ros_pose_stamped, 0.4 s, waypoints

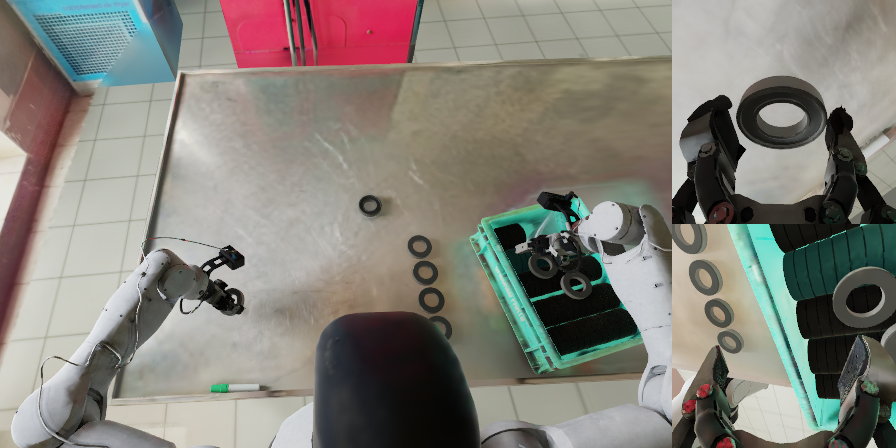R 440 -473 201, 21 23 -95, -8 -96 -25, 102. L 402 313 68, 1 -32 -95, -67 -71 24, 76. Camera 72 38 1096, 47 -2 -88, -6 -100 -1
right_pose: {position: {x: 0.4398, y: -0.4728, z: 0.2013}, orientation: {x: -0.986, y: 0.054, z: -0.101, w: 0.123}}
right_gripper: {position: 0.1015}
left_pose: {position: {x: 0.4015, y: 0.3133, z: 0.0678}, orientation: {x: 0.922, y: -0.351, z: 0.064, w: 0.152}}
left_gripper: {position: 0.0765}

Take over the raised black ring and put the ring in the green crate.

right_pose: {position: {x: 0.4273, y: -0.3437, z: 0.2123}, orientation: {x: -0.946, y: 0.153, z: -0.009, w: 0.285}}
right_gripper: {position: 0.1025}
left_pose: {position: {x: 0.4004, y: 0.2128, z: 0.1040}, orientation: {x: 0.879, y: -0.338, z: 0.133, w: 0.308}}
left_gripper: {position: 0.0595}
